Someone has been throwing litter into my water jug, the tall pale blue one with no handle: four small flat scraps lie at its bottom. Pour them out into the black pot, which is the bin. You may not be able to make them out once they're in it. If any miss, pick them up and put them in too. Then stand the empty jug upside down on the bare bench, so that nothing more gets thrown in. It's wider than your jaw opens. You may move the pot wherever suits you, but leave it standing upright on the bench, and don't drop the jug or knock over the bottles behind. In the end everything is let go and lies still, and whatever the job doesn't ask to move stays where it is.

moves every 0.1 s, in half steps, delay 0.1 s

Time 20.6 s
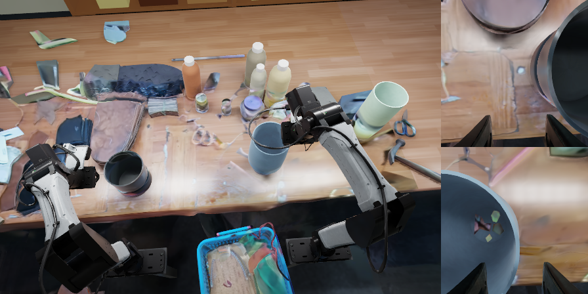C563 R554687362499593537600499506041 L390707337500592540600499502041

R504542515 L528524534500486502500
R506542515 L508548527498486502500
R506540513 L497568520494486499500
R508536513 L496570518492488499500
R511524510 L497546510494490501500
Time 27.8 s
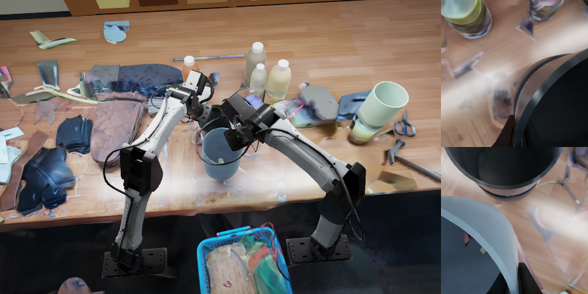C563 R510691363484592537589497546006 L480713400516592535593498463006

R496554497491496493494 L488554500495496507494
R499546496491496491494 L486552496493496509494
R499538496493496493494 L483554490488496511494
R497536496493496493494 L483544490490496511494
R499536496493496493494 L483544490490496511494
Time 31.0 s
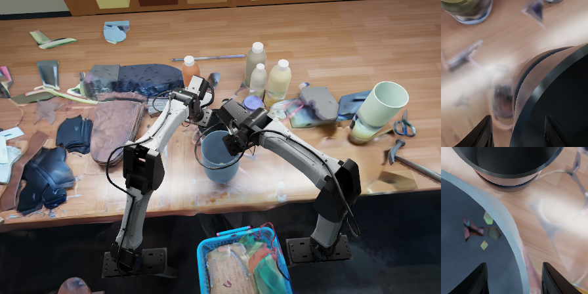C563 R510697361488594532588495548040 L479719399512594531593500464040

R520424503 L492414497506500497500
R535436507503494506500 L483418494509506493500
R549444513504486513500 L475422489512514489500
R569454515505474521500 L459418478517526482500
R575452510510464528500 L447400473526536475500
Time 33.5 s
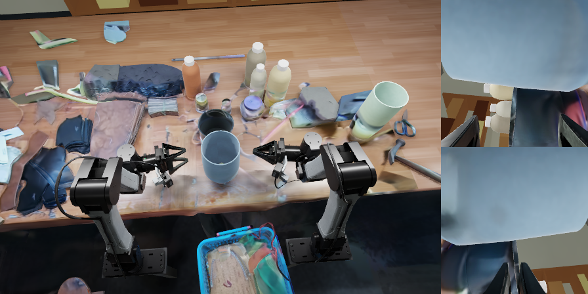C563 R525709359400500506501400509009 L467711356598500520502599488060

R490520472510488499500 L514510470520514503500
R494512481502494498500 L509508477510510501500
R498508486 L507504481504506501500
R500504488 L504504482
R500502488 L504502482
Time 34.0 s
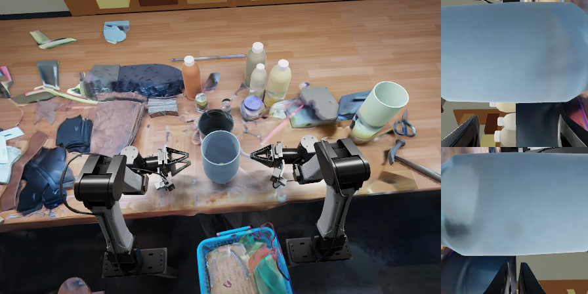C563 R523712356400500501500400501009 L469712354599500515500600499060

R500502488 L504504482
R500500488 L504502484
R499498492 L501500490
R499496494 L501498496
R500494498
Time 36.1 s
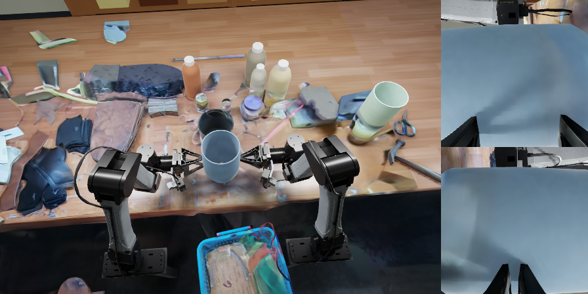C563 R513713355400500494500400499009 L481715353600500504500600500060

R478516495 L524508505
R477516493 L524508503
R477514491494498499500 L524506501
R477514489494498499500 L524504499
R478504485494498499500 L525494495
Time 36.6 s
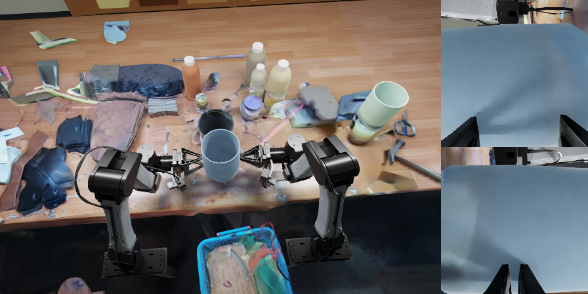C563 R513713356400500495500400499009 L481715353600500505500600500060

R478494481494498499500 L525484491
R479474473492498499500 L524464483
R480454467494496499500 L525444477496500499500
R480438471494496501500 L525432481496500499500
R479438479492494501500 L524430489492500497500
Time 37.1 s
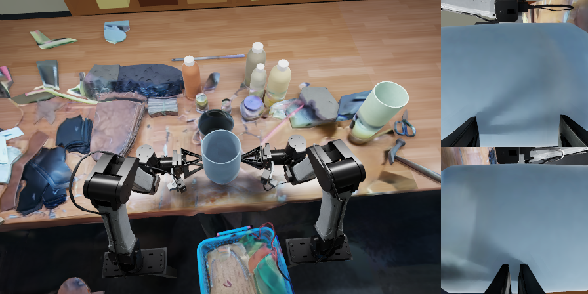C563 R514710353400501497499400504009 L482711351600501506500600496061

R478458485486494500500 L523452495486500498500
R478476487482494502500 L521470497482500498500
R479494489484494502500 L520486499484500498500
R479504489486494500500 L520496499486500498500
R479514489486494500500 L518506498486500498500
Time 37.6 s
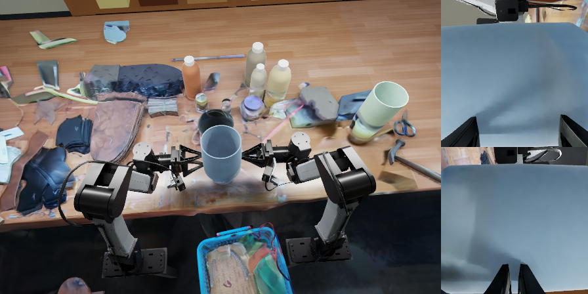C563 R514703352400500497500401510009 L482705350600500507500599489061

R481522489486494500500 L518514498488502498500
R481526489486494498500 L518516500486502498500
R481524489486494498500 L518514500488502500500
R481516491490496499500 L518506498492502501500
R481514491490496499500 L518504498494502499500
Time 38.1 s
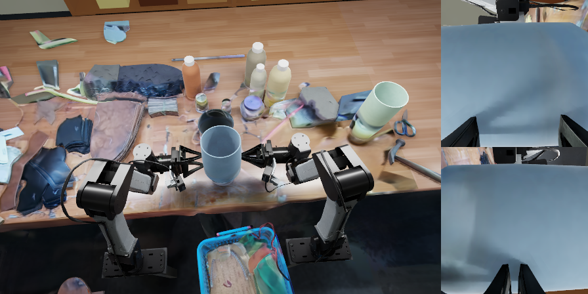C563 R514704352400500497500401514009 L482706350600500507501599485061

R481512491494496499500 L518502498
R481510491494494499500 L518502498
R481510489494494499500 L518502500
R481510489494494499500 L518502500
R481510491494494499500 L518502500
R481510491494496499500 L518502500
R481510491494496499500 L518502500
R481510491494496499500 L518502500
R481510491494494499500 L518502500
R481510489494494499500 L518502500
R481506491484494498500 L518496500486502500500
R481500493474494499500 L518492500476502499500
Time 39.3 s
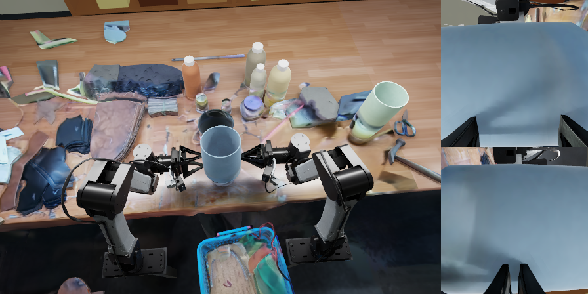C563 R514705352400500497500401515009 L482706349600500507501599484061

R480486497460494499500 L518478504462500497500
R478474499450494497500 L515466506452500496500
R477460503440494498500 L515452510440500494500
R477446507437494500500 L515440512436500493500
R476440511432494499500 L514434518430498493500
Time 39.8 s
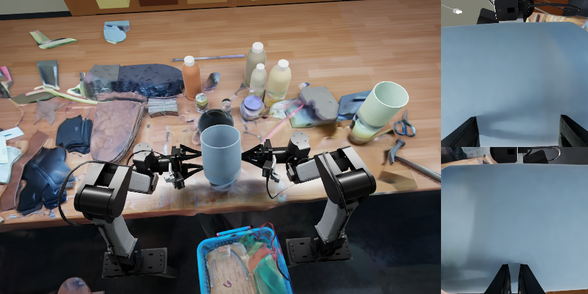C563 R514704352400501497498410544009 L482705349600501507502590456061

R476438513428492498500 L513432522428498492500
R476434515426492498500 L513432526426498492500
R476434517424492498500 L512430528425498490500
R476434517424492498500 L514430528425500490500
R476434517424492498500 L514430528423500490500
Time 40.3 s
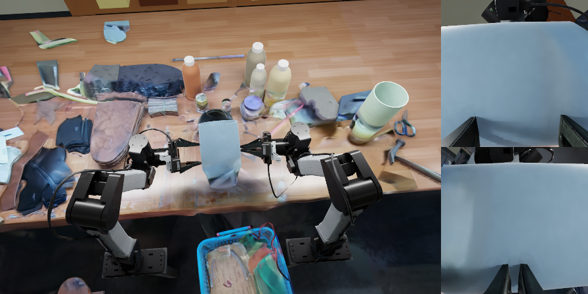C563 R513696356400501497497441581009 L481696352600501509507559420061

R475434519424492498500 L514430530420500491500
R475434521424490498500 L514430532420500491500
R475434523426490498500 L514432534425500490500
R475436523428490498500 L516434534427500490500
R477444523428490496500 L516440534429500490500
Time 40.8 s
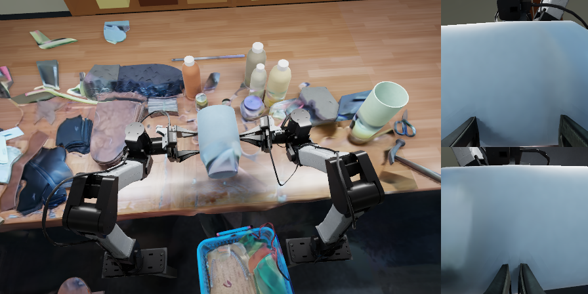C563 R512687363400502497497488599009 L480687358599501510510513401061

R475448523430488497500 L515446536431500491500
R474452529436488497500 L514450542433500491500
R473460533438490498500 L514458546432500493500
R473472539438490498500 L513470554432502493500
R474478543438490496500 L515480556436502493500
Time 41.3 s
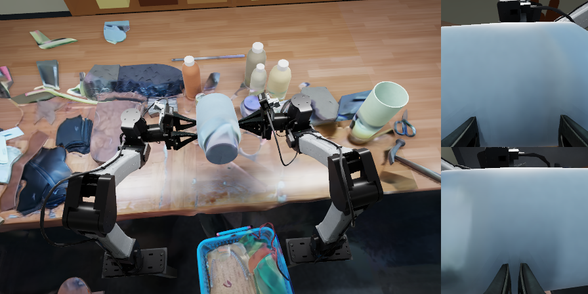C563 R511678371400501496497530595009 L479678366599500511511472405061

R474482547440490496500 L514486558438502494500
R474482545444492496500 L515488556438502494500
R474484545446492497500 L515488556440502494500
R474486545446492497500 L515490556440502494500
R474488547446492497500 L515494556442502494500
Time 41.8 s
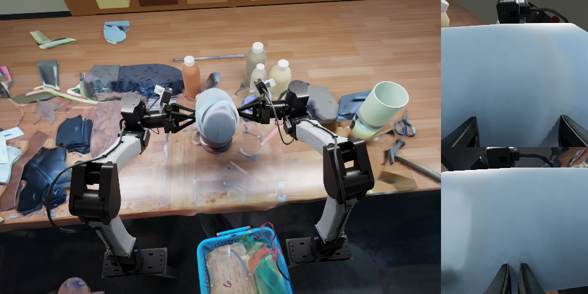C563 R510676381400502495497563578009 L478675377599501511509439421061

R474492545446492497500 L515498554442502494500
R474496545446492497500 L517502553440502494500
R474500543446492497500 L517506553440502494500
R474504541446494497500 L517510551440502494500
R473506537446494497500 L516512549440502494500
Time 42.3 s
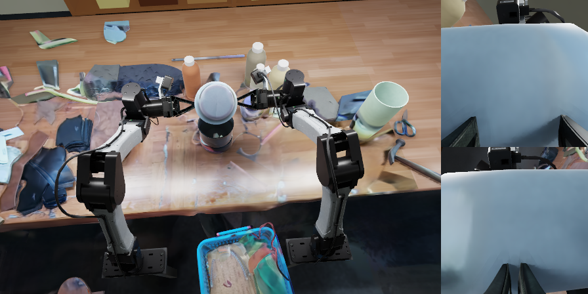C563 R509676392400501494498585552009 L477675387599501512507416446061

R473510535448494497500 L516516543442502494500
R473512533450492497500 L517516541444502495500
R476512525456492498500 L520516533452502496500
R477510519464494497500 L521514527460502495500
R478504511478494499500 L520508519474502497500
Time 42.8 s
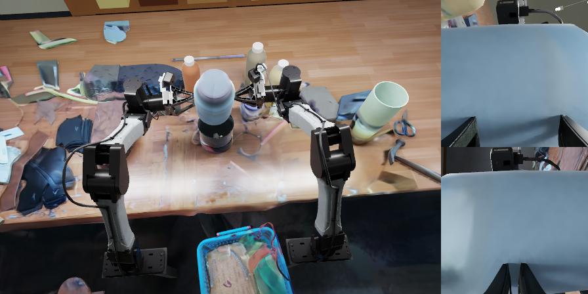C563 R508679399400501494500598522009 L476678395599501512504403476061

R477498505492494501500 L520502513484502498500
R477496503498494502500 L521498509492502499500
R478496501 L521498509
R478498501502494500500 L521500507
R478498501504494501500 L521500507
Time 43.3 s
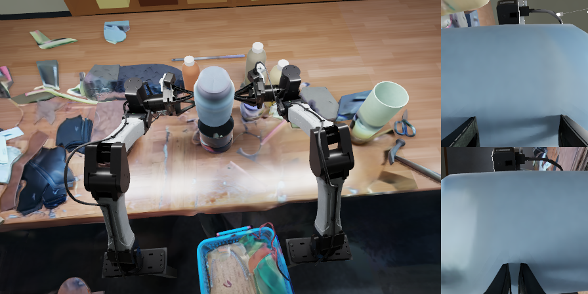C563 R508680400400501493500599513009 L476679396599501512503401484061

R480500499504496501500 L520502505
R480502497504496501500 L520502505
R480502497504496501500 L522502503
R480502497504496501500 L522502503
R480502497504496501500 L520502503
R480502497504496501500 L520502501
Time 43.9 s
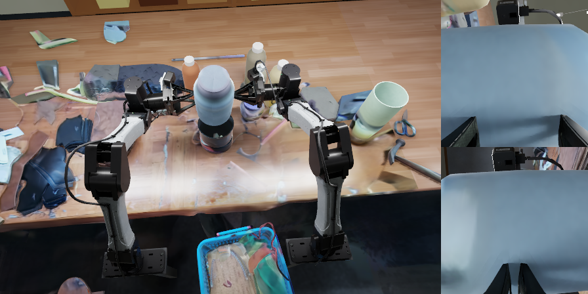C563 R508679400400501493500599513009 L476679397599501512503401484061

R480502495504496501500 L520502501
R480502495504496501500 L520502499
R480502495 L520502499
R480502495 L520502499
R484502466498496500500 L524502469492504499500
R488502436492496499500 L526502439488504498500
R492500408488496498500 L530502411484504498500
R492478396492496501500 L530478399488502498500
R492460398498496502500 L529462403494502499500
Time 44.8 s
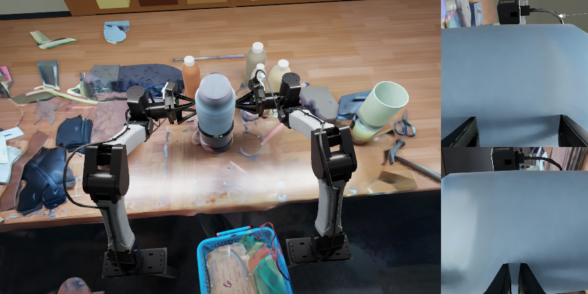C563 R509685393400502493501600506009 L477684389599501511502400494061

R492464398494496501500 L529464403494502497500
R492476398490498501500 L529476403494502497500
R491486402488498498500 L529486407490502499500
R491494404490498499500 L527492407492502499500
R491496402 L527496407
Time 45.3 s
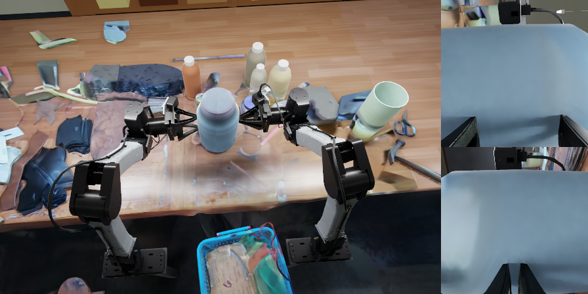C563 R511681375400501492501600501009 L479681371599501511501400500061

R490500408 L526502411
R489520416 L527520419
R488538422 L524538425
R489548430 L523548432
R487560444 L523560449
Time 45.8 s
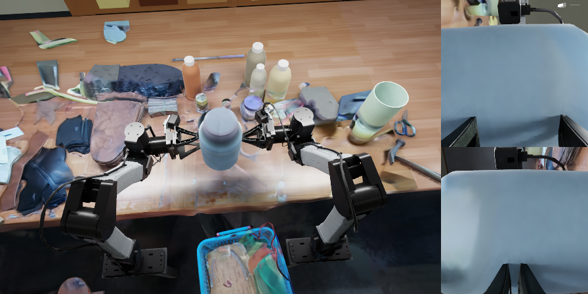C563 R513686360400501492501600501009 L481686356599501511501400500061

R486566458 L521566461
R484572468 L518572472
R483592478490498497500 L517590480492500503500
R482596483490498497500 L516594486492500503500
R482590485494498497500 L516590488
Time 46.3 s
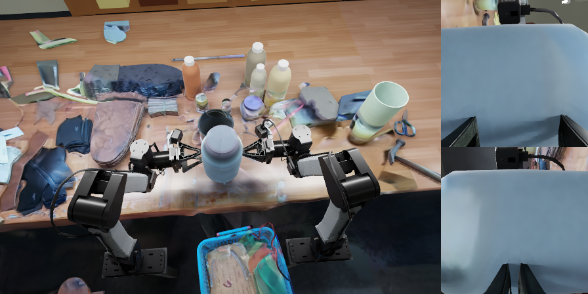C563 R514699354400501492501600502009 L482699351599501511501400498061

R482582483 L516582488
R482568483 L516568488497502504500
R482556483 L516556488
R482544483 L516546488
R482534483 L516536488
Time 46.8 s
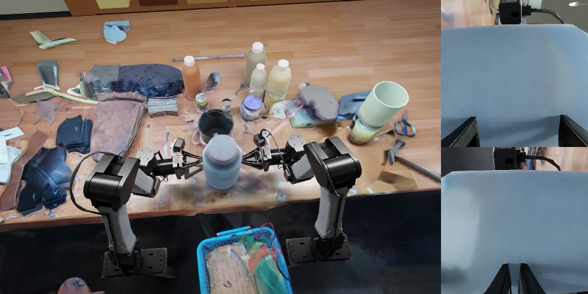C563 R514714354400502492502600499009 L482713351599502511502400501061

R484528484 L516532488
R484524484 L514526488
R486522486 L514526488503502504500
R486520486 L513524490
R486520486 L512524489
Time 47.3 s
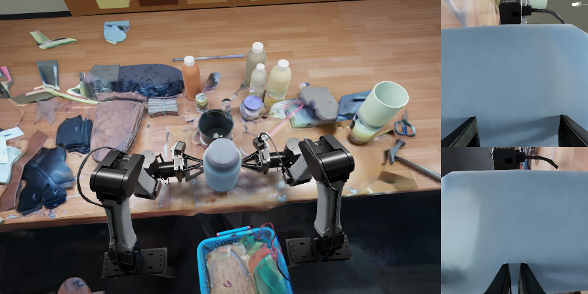C563 R514719354400502492502600499009 L482718350599503511503400502061

R487520488 L512524489
R487518488 L512524489
R487518488 L512522489
R487516488 L512520489
R487516488 L512518489
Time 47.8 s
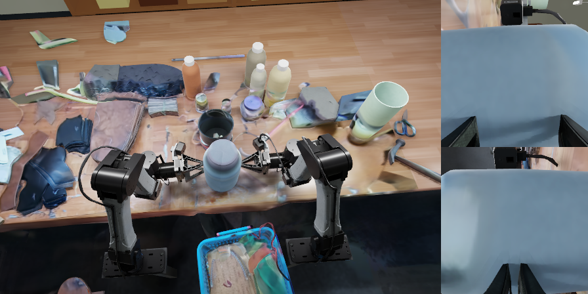C563 R514720353400501492501600501009 L482719350599503511503400499061

R487516488 L512516489
R487516488 L512516489
R487516490 L512516489
R487516490 L512516489
R487516490 L512516489
R487516488 L512516489
R487516490 L512516489
R487516488 L512516489
R487516488 L512516489
R503510494 L497510492
R518506500 L481506493498502500500
R540494503498506500540 L459494492498502498537
R557482510502514500540 L442484494500502498537
R563476513502518500540 L438482494498500498518
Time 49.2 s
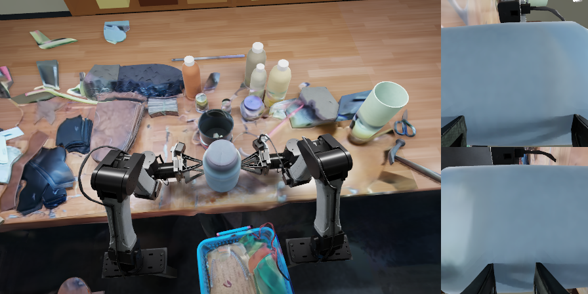C563 R515720353400502491502600499039 L480719350599502510503400499088

R575454514502524500540 L431458491498492498500
R583438511502528502538 L423432486503486496500
R565450509504522501518 L439440490504486499500
R540474505500514500505 L463466491500492498500
R520494499498508500500 L481490491
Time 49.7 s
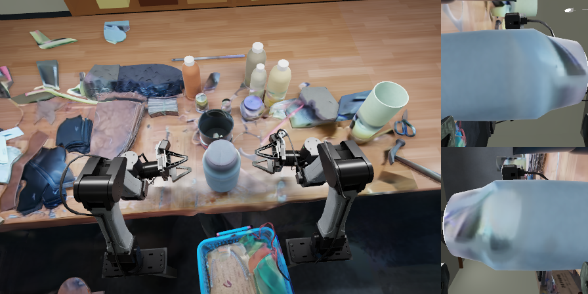C563 R526711355400501503501600501097 L469711350599501516501400499097

R518500498500508500500 L485496492
R518500500500508500500 L485500494
R518500502500508500500 L484500496
R516498502502506500500 L486498498
R510496503 L492496499
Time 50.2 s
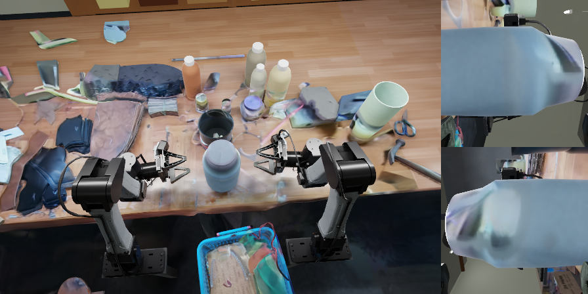C563 R528711355400501505501600500097 L468711349599501516501400501097

R506496501 L496496497
L498496498
L500496500
L500496500
hold
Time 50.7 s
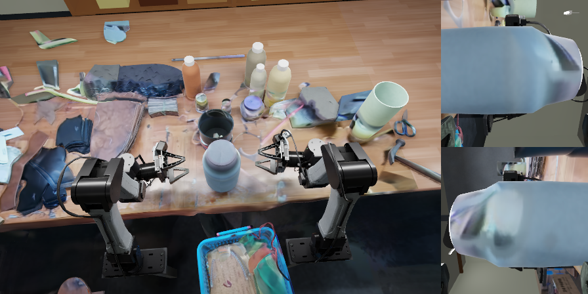C563 R529711355400501506501600501097 L467711349599501517500400501097

hold
hold
hold
hold
hold
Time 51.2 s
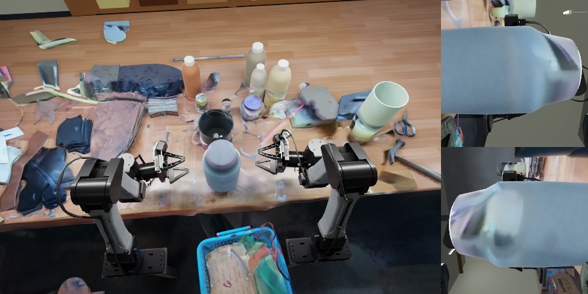C563 R529711355400501506501600501097 L467711348599500517500400500097

hold
hold
hold
hold
hold
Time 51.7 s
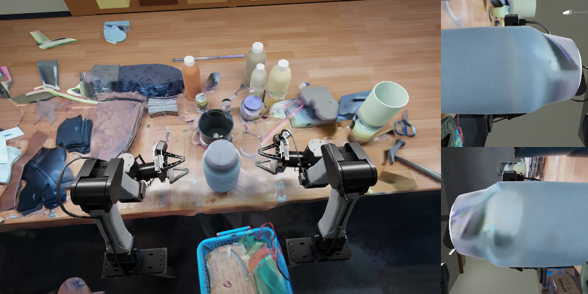C563 R529711355400501506501600501097 L467711348599500517500400500097

hold
hold
hold
hold
hold
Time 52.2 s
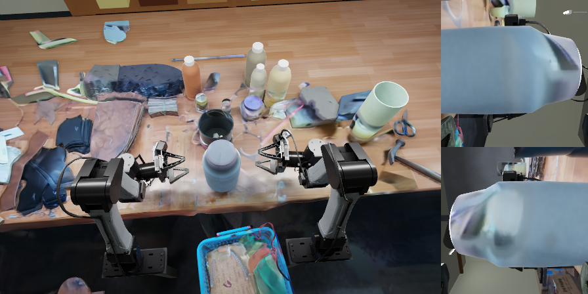C563 R529711355400501506501600501097 L467711348599500517500400500097

done
